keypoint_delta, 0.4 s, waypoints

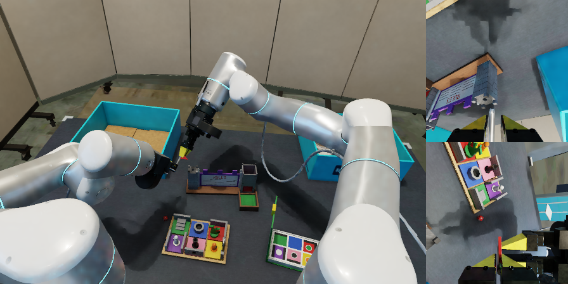R -83 704 733, -42 67 -61, -38 -74 -55, 5. L -105 728 702, 39 74 55, -82 0 57, 15. Camera 911, 2 66 75, 100 -4 0

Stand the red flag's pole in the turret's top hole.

R500500500498496497502504503 L492483485501503496493503501
